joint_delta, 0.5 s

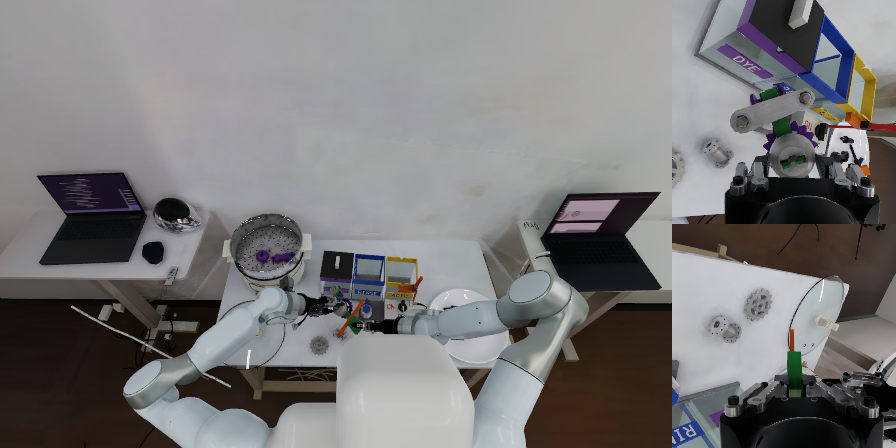R joints 54 56 -131 115 -29 -12 21, 415 -12 211, 29 77 -57, -29 64 71, 14. L joints 18 -35 27 -109 -148 25 -44, 475 47 220, 28 -64 -72, 16 -70 69, 54. Camera -68 36 1339, 64 1 -77, 1 -100 -1

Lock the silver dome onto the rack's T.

R500500501502500500501486 L346535687507983670866459
